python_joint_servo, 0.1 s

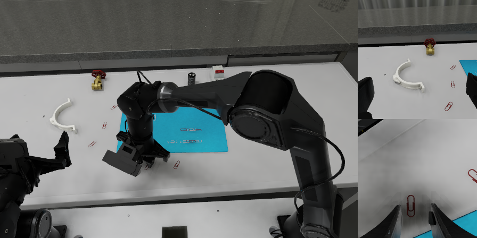R joints 59 121 -88 4 62 -92, 191 74 23, -1 1 -100, 49 87 0, 26. L joints -1 0 0 -1 13 0, 181 295 150, 98 4 -19, 3 -100 -4, 100. Camera -148 -5 596, 64 -2 -76, -4 -100 0
right.servo_j([1.032, 2.114, -1.534, 0.076, 1.081, -1.603])
right.gripper.move(0.026)
left.servo_j([-0.011, -0.002, 0.006, -0.020, 0.231, -0.007])
left.gripper.move(0.100)

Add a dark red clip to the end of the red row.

right.servo_j([1.032, 2.109, -1.526, 0.072, 1.085, -1.606])
right.gripper.move(0.028)
